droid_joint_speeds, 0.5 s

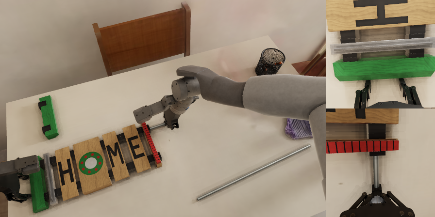R joints 86 27 -117 -68 35 26 42, 526 -136 10, 16 18 -97, 98 4 17, 0. L joints -78 60 102 -72 -20 8 -63, 456 353 18, 4 -25 -97, -100 -3 -3, 55. Camera 121 20 811, 50 -18 -85, -33 -94 0

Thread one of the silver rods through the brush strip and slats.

[-0.01, -0.04, 0.01, 0.01, 0.01, 0.03, -0.01, 1.00, 0.00, 0.00, 0.00, 0.00, 0.00, 0.00, 0.00, 0.23]
